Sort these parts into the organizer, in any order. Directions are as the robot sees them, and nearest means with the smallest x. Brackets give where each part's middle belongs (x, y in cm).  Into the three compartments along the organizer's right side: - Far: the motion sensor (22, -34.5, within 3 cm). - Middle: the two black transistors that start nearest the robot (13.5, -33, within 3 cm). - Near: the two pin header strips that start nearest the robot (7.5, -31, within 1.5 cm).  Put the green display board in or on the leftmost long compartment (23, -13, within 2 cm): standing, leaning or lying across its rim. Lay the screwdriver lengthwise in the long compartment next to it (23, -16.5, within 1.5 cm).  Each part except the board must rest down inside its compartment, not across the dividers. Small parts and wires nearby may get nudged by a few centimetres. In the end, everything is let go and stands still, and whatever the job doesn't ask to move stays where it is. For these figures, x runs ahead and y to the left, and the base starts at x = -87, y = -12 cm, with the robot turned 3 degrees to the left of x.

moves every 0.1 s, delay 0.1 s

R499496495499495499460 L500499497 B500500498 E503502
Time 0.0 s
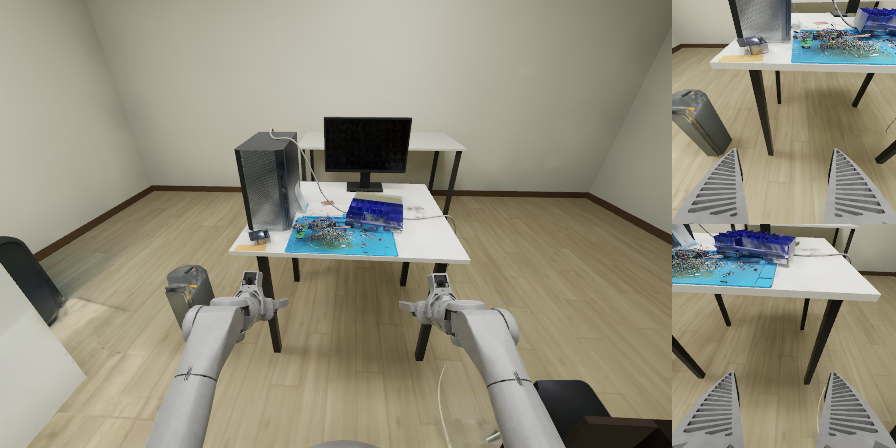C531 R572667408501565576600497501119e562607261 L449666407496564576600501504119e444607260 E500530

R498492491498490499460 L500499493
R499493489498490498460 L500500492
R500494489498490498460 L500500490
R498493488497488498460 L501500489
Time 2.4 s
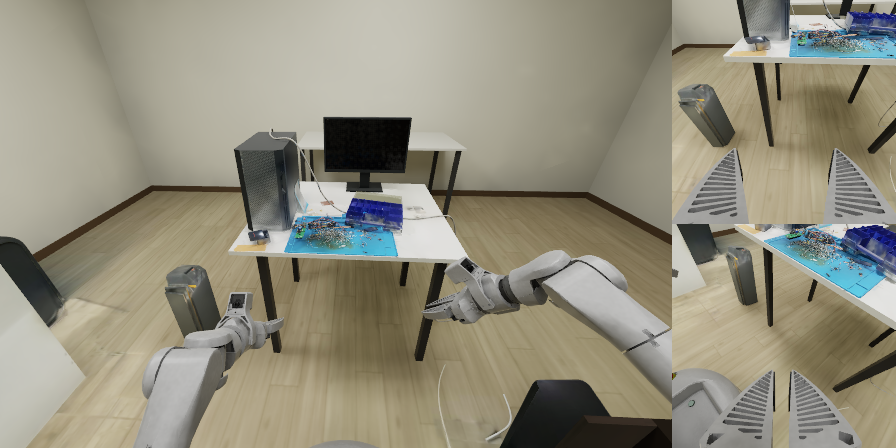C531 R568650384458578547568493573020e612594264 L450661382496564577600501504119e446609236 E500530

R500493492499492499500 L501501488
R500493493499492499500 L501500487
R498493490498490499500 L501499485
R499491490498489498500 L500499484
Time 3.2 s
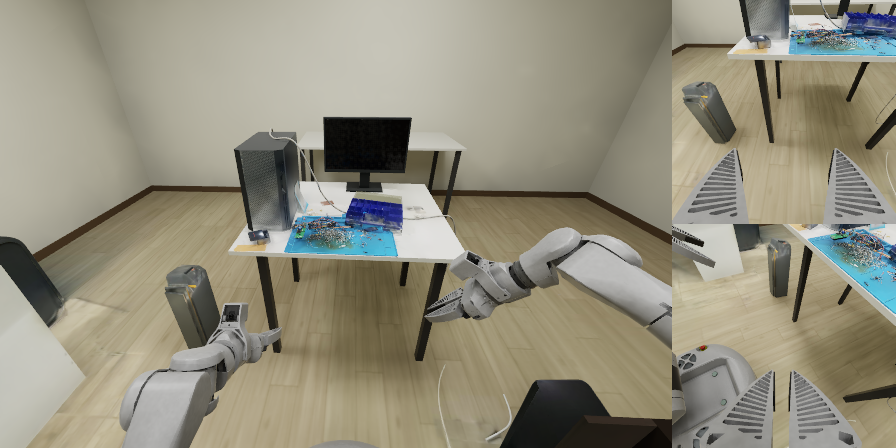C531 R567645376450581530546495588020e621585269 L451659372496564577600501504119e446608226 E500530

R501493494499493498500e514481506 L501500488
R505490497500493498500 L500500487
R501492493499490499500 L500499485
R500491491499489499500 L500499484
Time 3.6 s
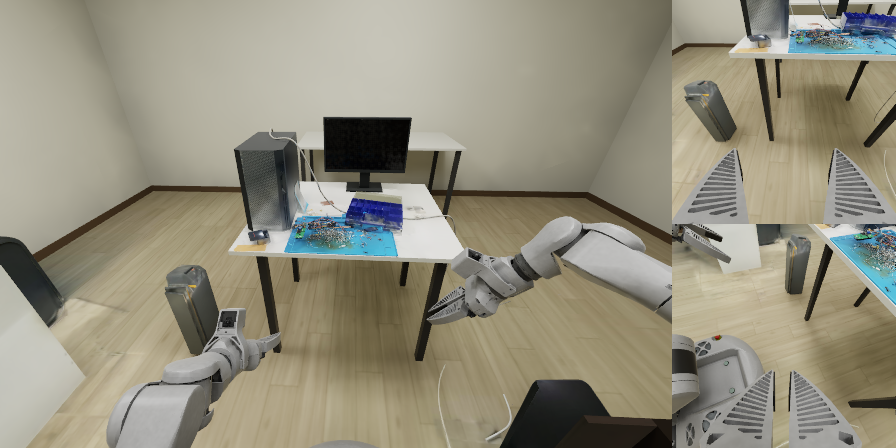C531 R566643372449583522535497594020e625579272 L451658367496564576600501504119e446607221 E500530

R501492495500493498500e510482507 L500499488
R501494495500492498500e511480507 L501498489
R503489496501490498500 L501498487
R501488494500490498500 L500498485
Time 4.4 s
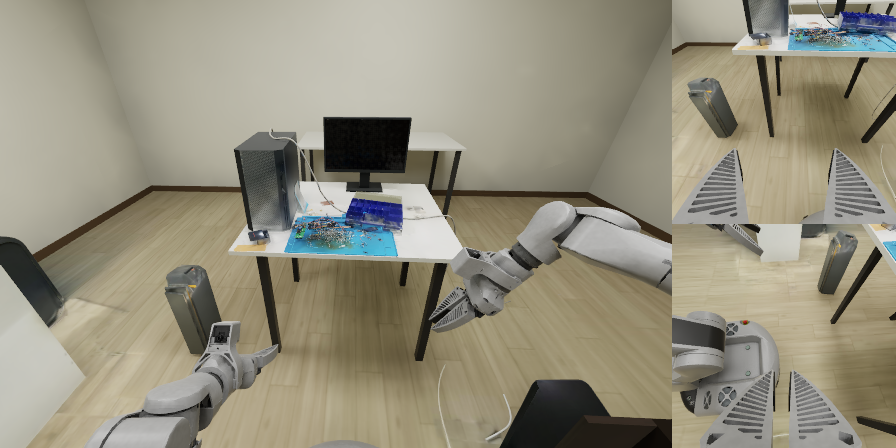C531 R565640364449586506509499600020e629570277 L452657357496564576600501504119e447603211 E500530

R501492497502492498500 L500498488
R501495495502492498500 L500499488
R500495492501490498500e504489504 L501498487
R500495491501489497500e504487506 L501498485
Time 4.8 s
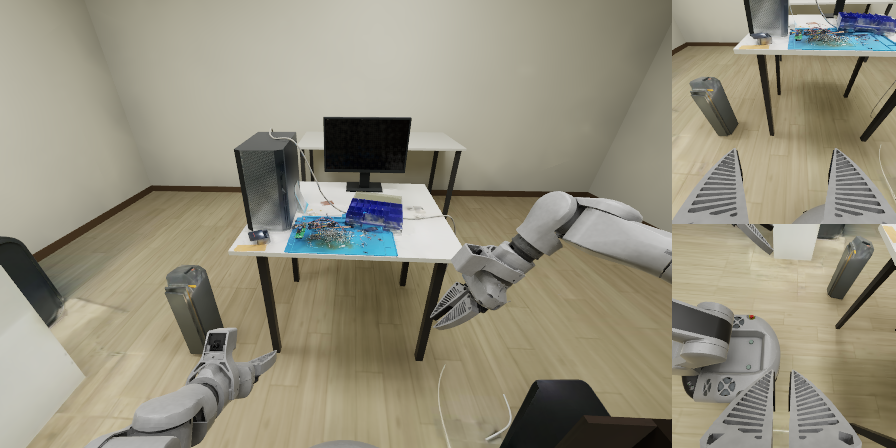C531 R565638361451587500494497600020e630567279 L452656352497564576600501504119e447601206 E500530

R501489499502493498500 L500498488
R500493496502492498500 L500498488
R500496492501490498500 L500497487
R499495491501489498500e504484506 L500498485
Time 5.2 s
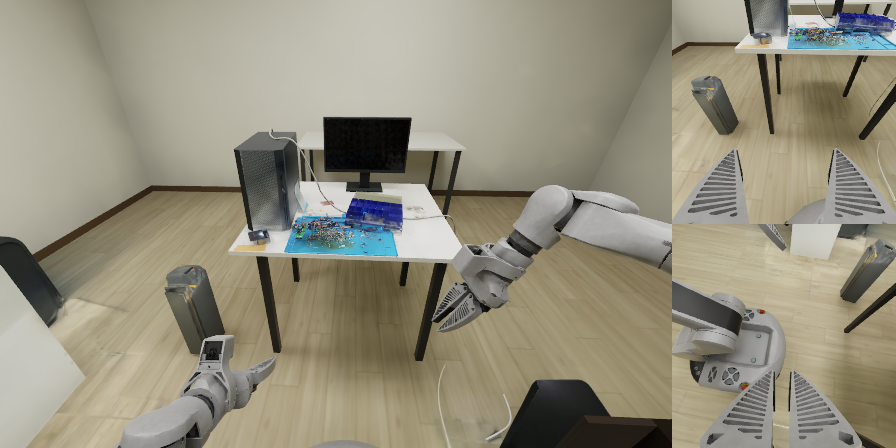C531 R565636359453588496484496599020e630564280 L452655348497564576600501504119e447598201 E500530

R501490498502492499500 L500499488
R500488501503492499500 L500499488
R499493494502490498500 L500497486
R499490495503489498500 L500497484
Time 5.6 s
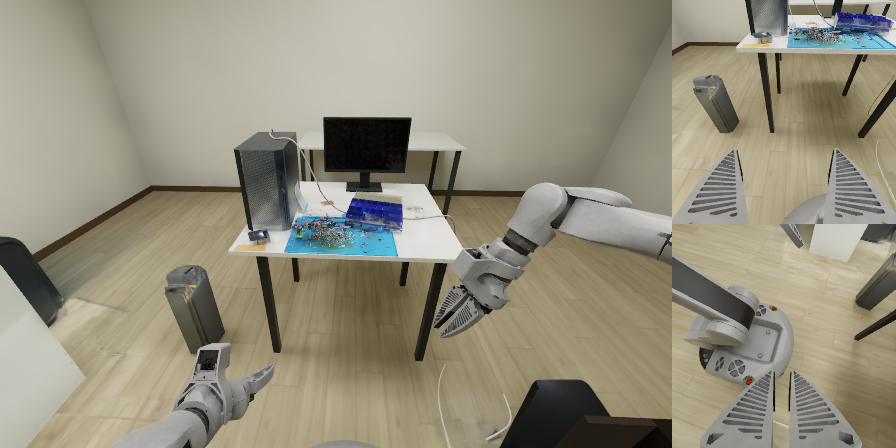C531 R565635355457590490469495595020e631558283 L453654342497564576600501504119e447595195 E500530

R499490498502492498500 L500498488
R499490497502492498500 L500499489
R498490495502490499500 L500497487
R499490495502489499500 L500497484
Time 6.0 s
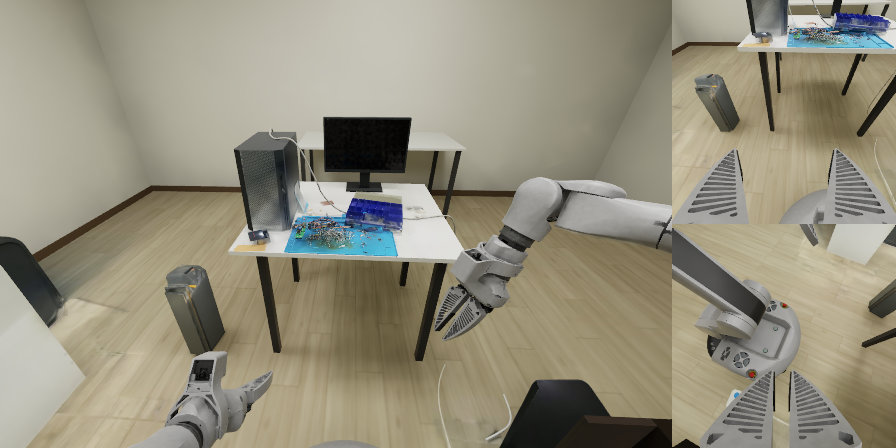C531 R564634351461591486456495590020e632553285 L453653337497564576600501504119e448591190 E500530

R500490499502492499500 L500499488
R498489499503492498500 L500499488
R497492494502490498500 L500497487
R498492494502489498500 L500497485
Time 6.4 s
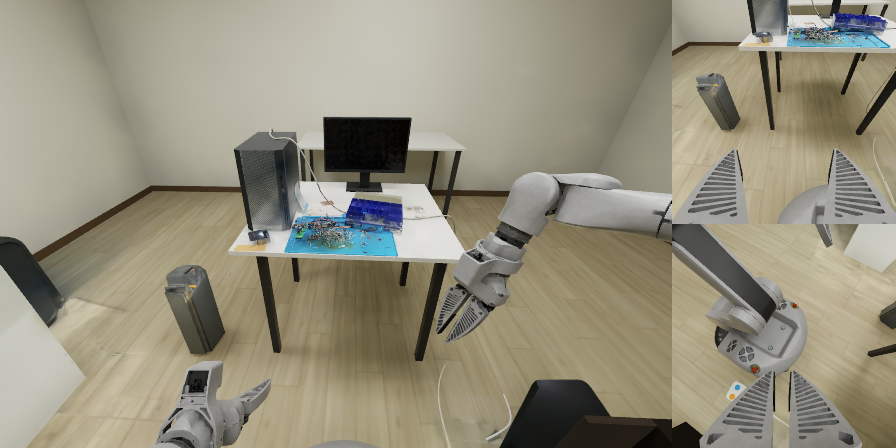C531 R564632348465592483446495584020e632548287 L453652332497564576600501504119e448586185 E500530

R499492499502492498500 L499498488
R499493498502491498500 L499498488
R499494494502489498500 L500498486
R499492496503489498500 L500498485
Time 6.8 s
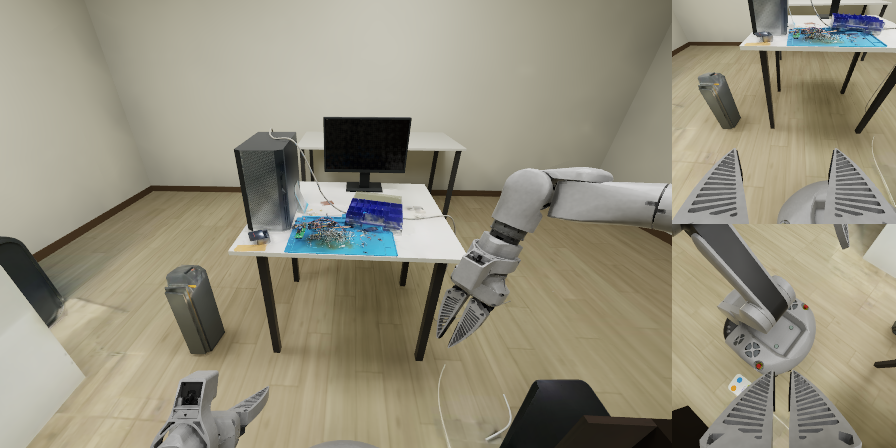C531 R564631346470593480435495576020e632543289 L454651327496564576600501504119e448582180 E500530

R499493497502492498500 L500498488
R499495495501492498500 L500498490
R499495494502491498500 L500498490
R499495495502490498500 L500498489
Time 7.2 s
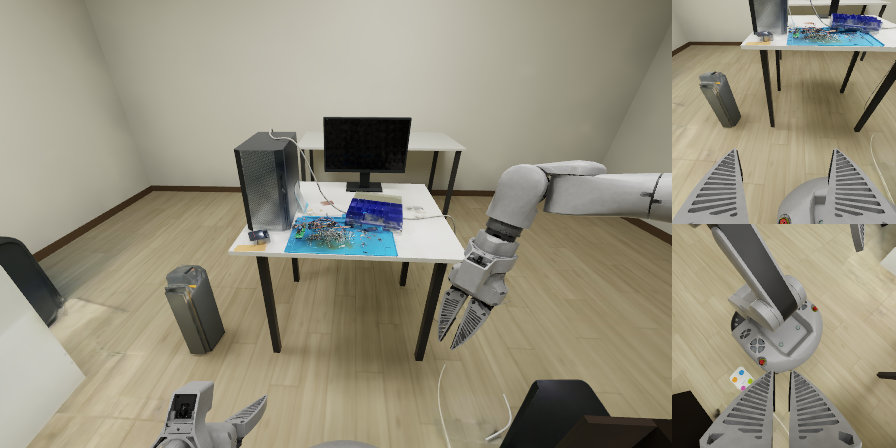C531 R564629343475594479427496568020e632540291 L454650323496564576600501504119e448577176 E500530

R499496494501491498500 L500498490
R500496498501494499500 L500499493
R500497497501494499500 L500499494
R501498494501493498500e498485504 L500499494
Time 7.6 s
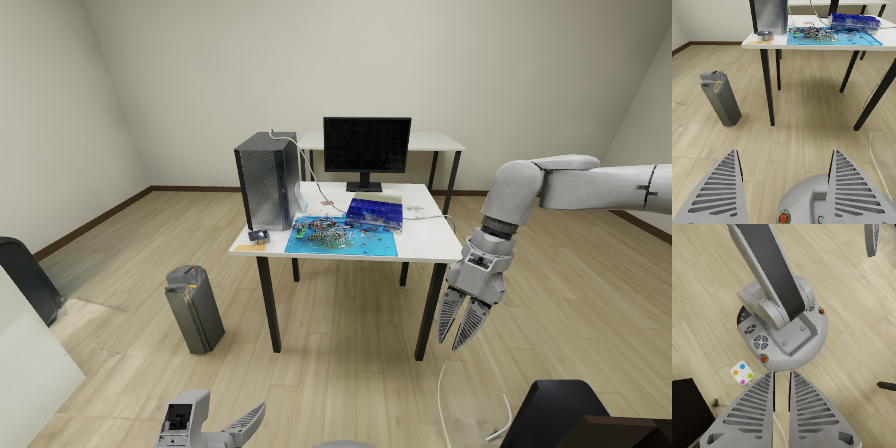C531 R563628341478595478421496561020e631537292 L454650320496565576600501504119e448573174 E500530

R500497495501493498500e498483505 L500499494
R497491502503493499500 L499498495
R497495498502494499500 L499498496
R499498495501494499500 L500498496
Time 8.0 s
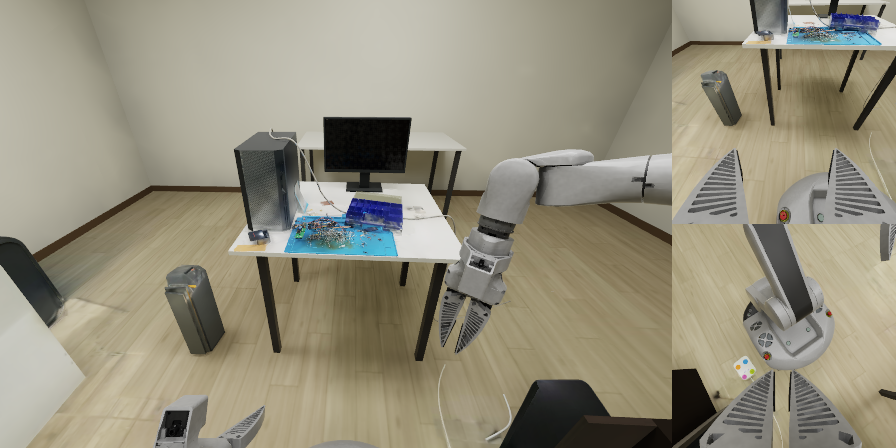C531 R563627339482596477416497554020e630532294 L454650318496565576600501504119e448571172 E500530

R500499496500496499500e498485504 L500499496
R501499496500496499500e497481505 L500499497
R498492503502495499500 L500499497
R497494499502495499500 L500499497
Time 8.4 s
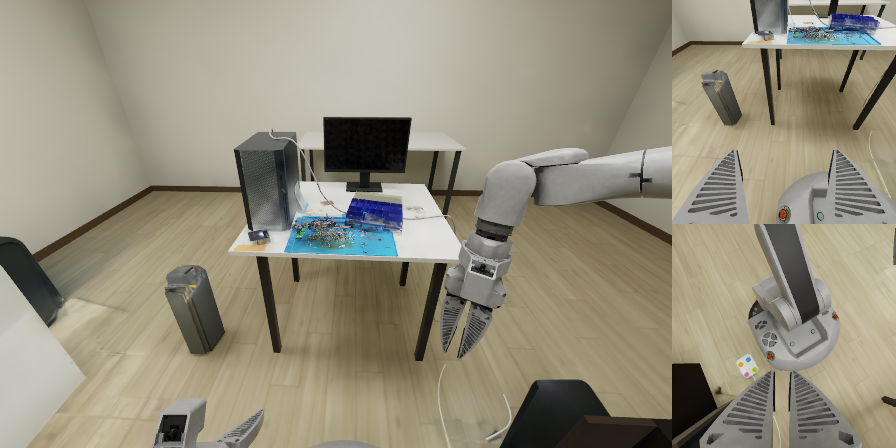C531 R564627337485596476413499549020e630528295 L454649317496565576600501504119e448569171 E500530

R498497495501494499500 L499499497
R500498495500494499500e496483504 L499499497
R501499495500494499500e495479505 L500499497
R498493501502495499500 L500498497
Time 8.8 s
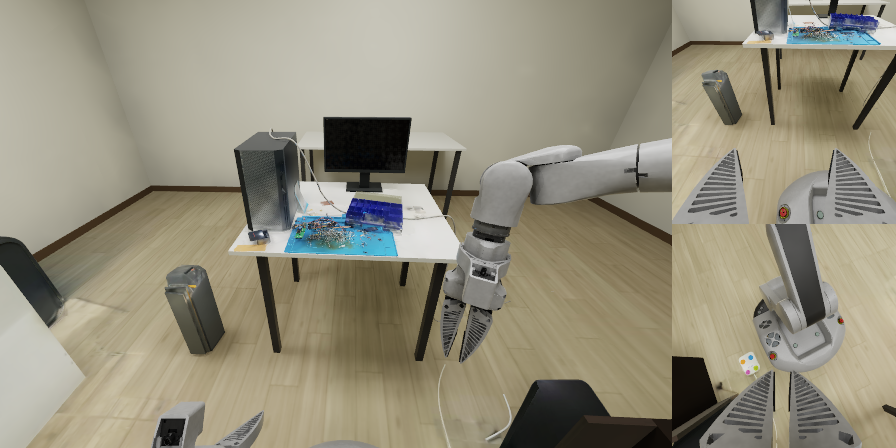C531 R564627335488596475410500543020e629525296 L454649316496565576600501504119e448568170 E500530

R498495500501496499500 L500498498
R499499498
Re499491500
Re499491500
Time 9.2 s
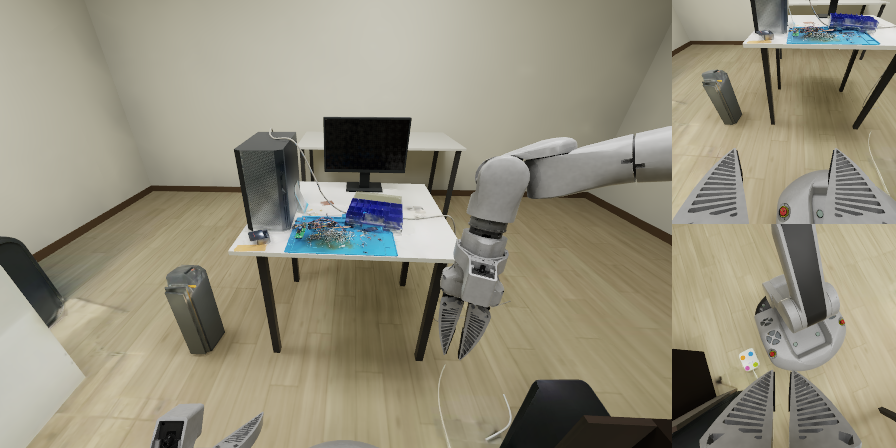C531 R563626335490596476408500539020e628521297 L454649315496565576600501504119e448567170 E500530

R499497502
hold
hold
hold
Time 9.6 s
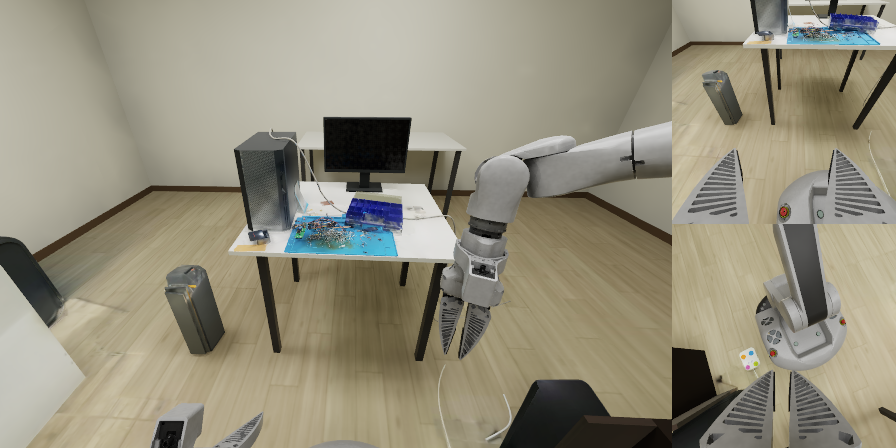C531 R563626335490597476408500539020e627520298 L454649315496565576600501504119e448567170 E500530

B505500501
B510500502
B515500503
B518500503
B520500504
